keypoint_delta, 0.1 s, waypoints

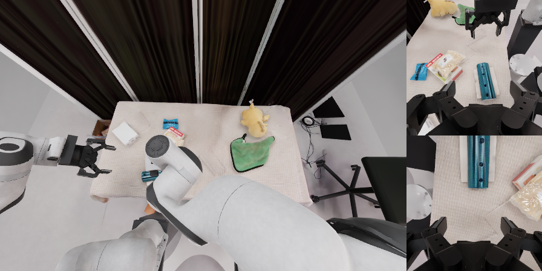R -123 713 133, 1 100 1, -17 0 99, 85. L -372 604 145, 70 71 3, 5 0 -100, 85. Camera 873, 0 92 39, 100 0 0

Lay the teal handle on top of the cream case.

R520492501499499502501501493 L500500500501499495500500504
